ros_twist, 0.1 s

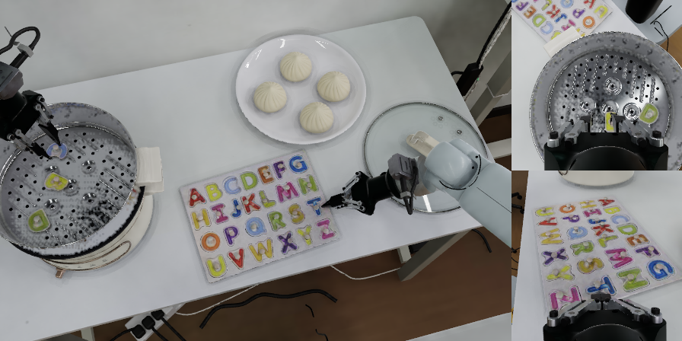R 463 -220 14, 18 69 -70, 97 -24 1, 0. L 611 272 266, -12 -13 -98, -75 66 0, 25. Camera 118 33 1071, 40 -11 -91, -26 -96 0

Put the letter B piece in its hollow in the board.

right_twist: {linear: {x: 0.000, y: 0.000, z: 0.000}, angular: {x: 0.00, y: 0.00, z: 0.00}}
right_gripper: {position: 0.000}
left_twist: {linear: {x: 0.029, y: 0.080, z: -0.184}, angular: {x: -0.08, y: 0.01, z: 0.01}}
left_gripper: {position: 0.025}
